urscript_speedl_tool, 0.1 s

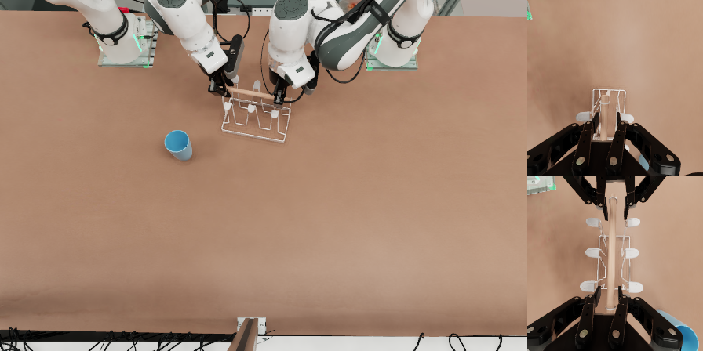R -112 871 591, 26 96 -4, -21 1 -98, 40. L 51 861 546, -1 100 -1, -17 -1 -98, 39. Camera 1039, 0 95 33, 100 0 0

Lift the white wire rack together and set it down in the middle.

speedl(in_tool([-0.015, -0.001, -0.200, 0.00, 0.00, 0.00]), a=5) # right
rq_move(142) # right
speedl(in_tool([0.074, 0.001, -0.176, 0.02, -0.01, 0.00]), a=5) # left
rq_move(143) # left
